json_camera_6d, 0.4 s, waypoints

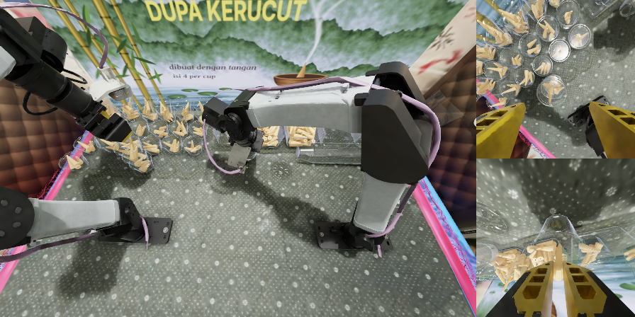R 38 -55 592, 19 7 98, -93 -30 20, 12. L -318 -83 456, 17 34 93, 80 51 -33, 90. Camera 557, -1 -52 -85
{"right": {"position": [0.038, -0.055, 0.592], "rotation": [-0.309, 0.951, -0.012, -0.932, -0.300, 0.204], "gripper": 0.012}, "left": {"position": [-0.318, -0.083, 0.456], "rotation": [0.581, -0.793, 0.184, 0.796, 0.506, -0.332], "gripper": 0.090}}

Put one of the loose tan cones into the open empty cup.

{"right": {"position": [0.040, -0.049, 0.615], "rotation": [-0.285, 0.958, 0.001, -0.938, -0.279, 0.207], "gripper": 0.006}, "left": {"position": [-0.318, -0.083, 0.456], "rotation": [0.582, -0.792, 0.184, 0.795, 0.507, -0.332], "gripper": 0.090}}
